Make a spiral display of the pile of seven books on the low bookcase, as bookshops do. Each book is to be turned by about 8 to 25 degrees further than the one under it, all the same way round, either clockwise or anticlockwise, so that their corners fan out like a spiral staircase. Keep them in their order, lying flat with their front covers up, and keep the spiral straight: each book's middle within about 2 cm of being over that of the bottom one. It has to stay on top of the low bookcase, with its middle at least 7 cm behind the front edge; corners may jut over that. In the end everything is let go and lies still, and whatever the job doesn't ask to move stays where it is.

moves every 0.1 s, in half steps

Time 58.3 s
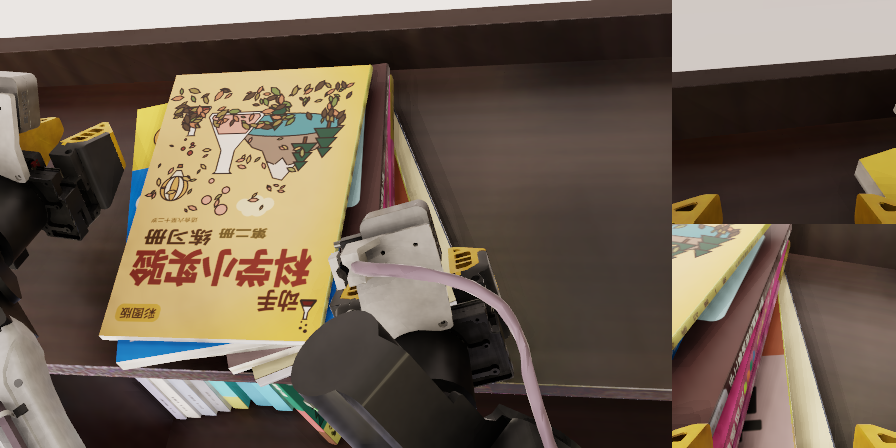C554 R466671353490534594599499511049 L399667394532530590594498467046

L498516482496506503500
L498510482499506504500
L498508484
L496508488
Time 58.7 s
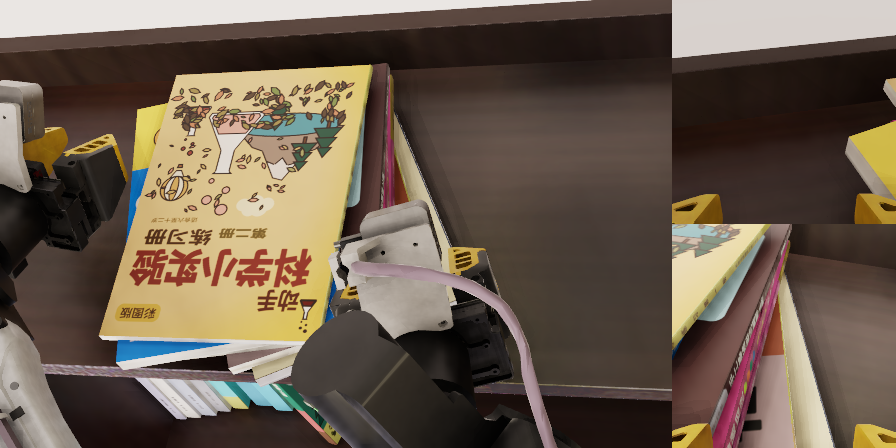C554 R466671353490534594599499511049 L399668392534531589593500464046

L495506491
L495506493
L495506493
L495506493
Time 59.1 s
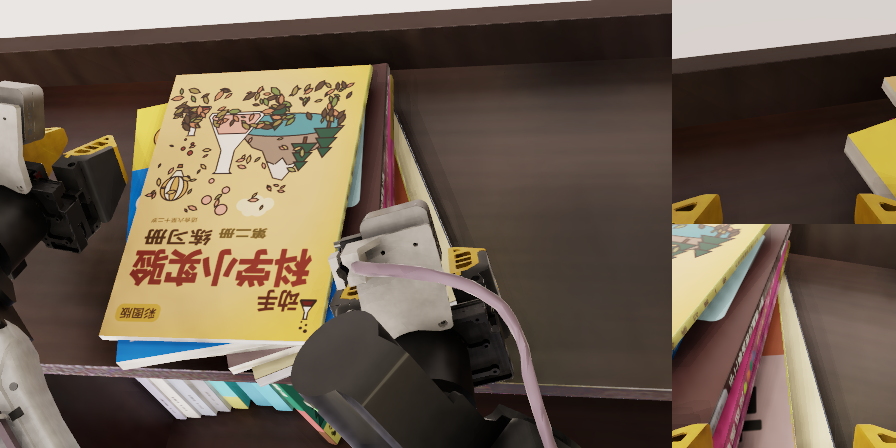C554 R466671353490534594599499511049 L399668392534531589593500464046

L495506493
L497506494
L500504498
hold
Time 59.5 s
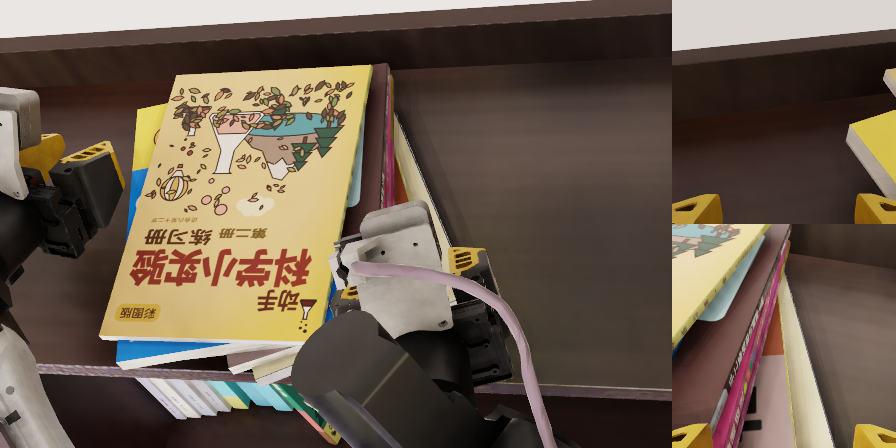C554 R466671353490534594599499511049 L399669391534532588593499464046

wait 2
L510502503
L521504507498504500500
L528500516
L534498526500500502500
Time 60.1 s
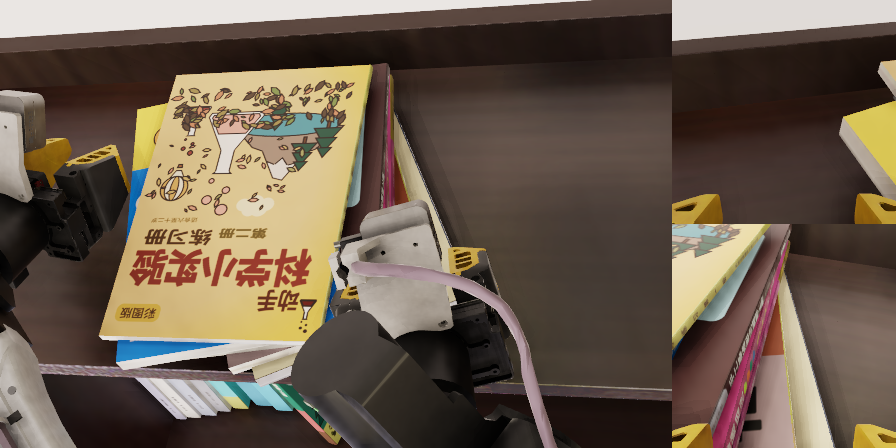C554 R466671353490534594599499511049 L400670391535533588593498463046

L539494533500498502500
L537496533498494502500
L541498533498494500500
L541496533498494500500
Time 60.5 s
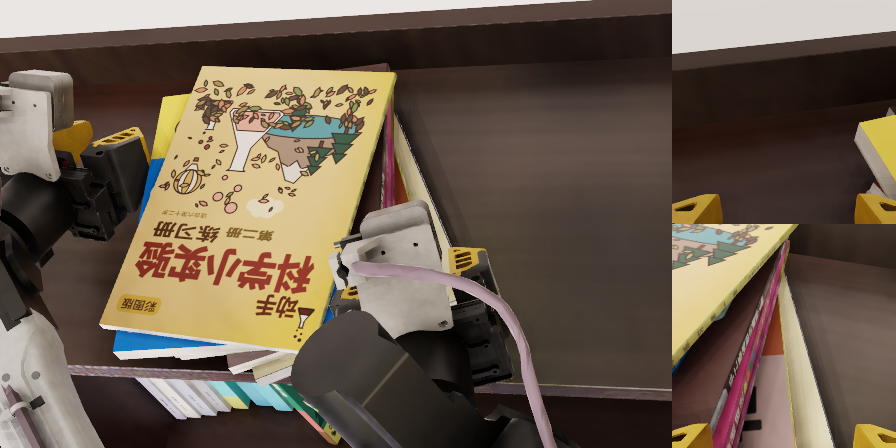C554 R466671353490534594599499510049 L405670395533534588594500465046

L532496526
L529496522
L527494522
L529494522
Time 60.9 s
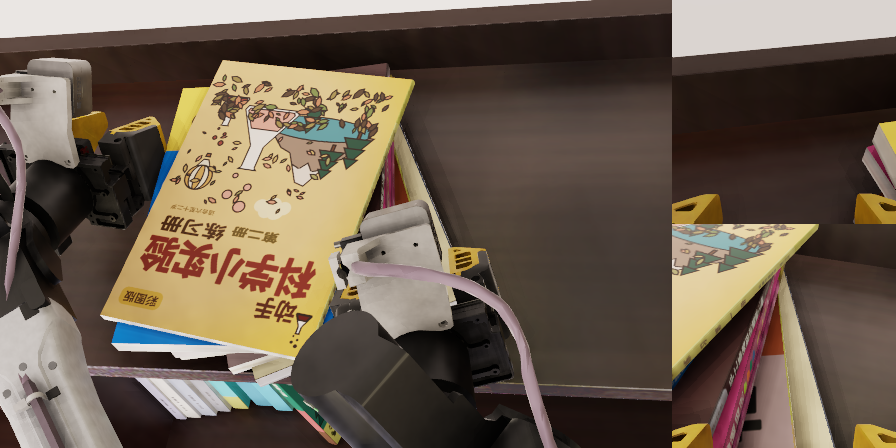C554 R466671353490534594599499510049 L407670397532535588594499467046

L531492522502498500500
L531492522
L531494520
L529496518
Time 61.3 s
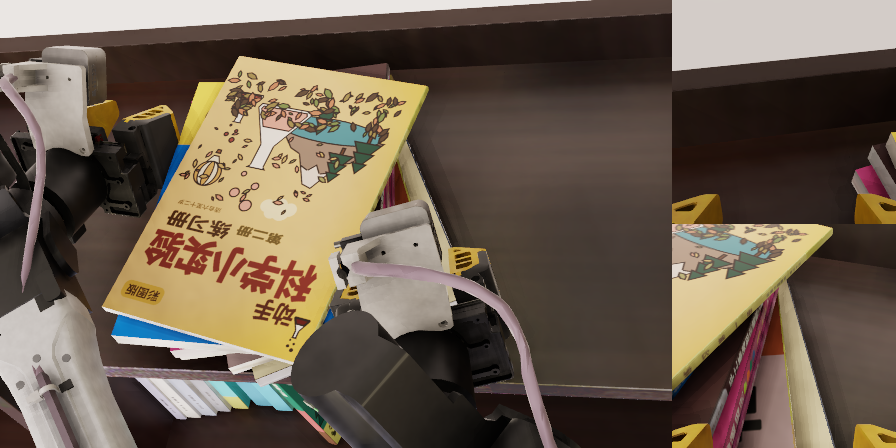C554 R466671353490534594599499510049 L410670399531535589595500467046

L524498515
L520496511
L518496512
L517496510
L517496510
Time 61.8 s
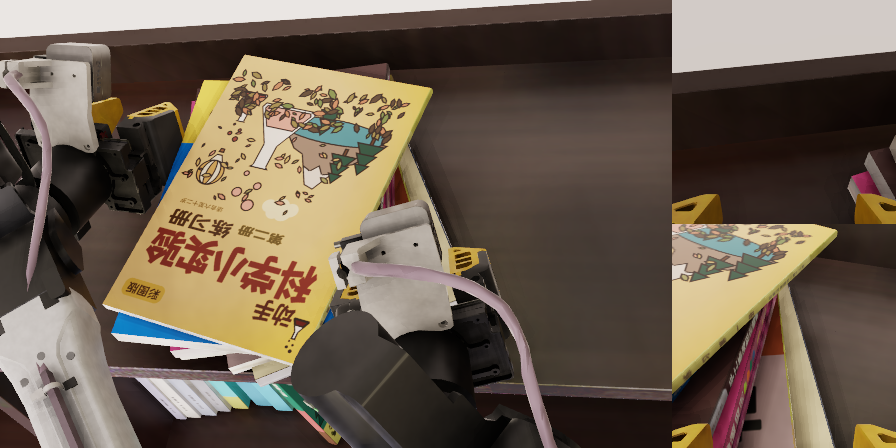C554 R466671353490534594599499510049 L410670399530535589595500468046

L517496510
L516496510
L509498507
L505498503
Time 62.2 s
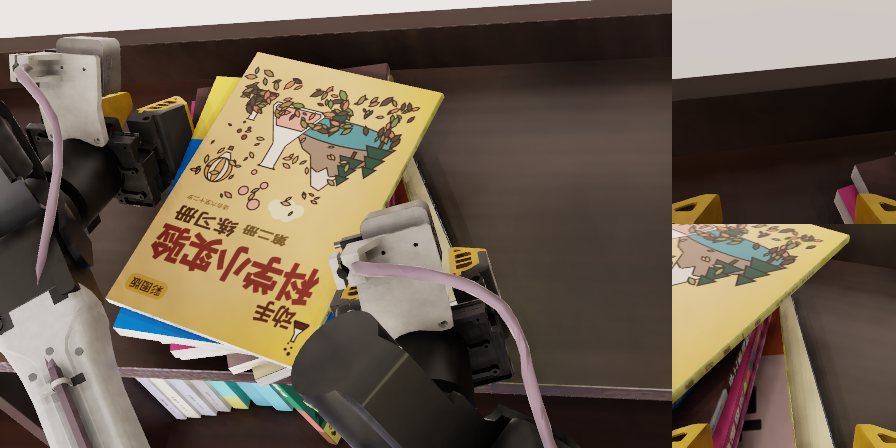C554 R466671353490534594599499510049 L413670400531535588595499467046

hold
hold
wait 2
L479500497500494500500
L460500491498492500500
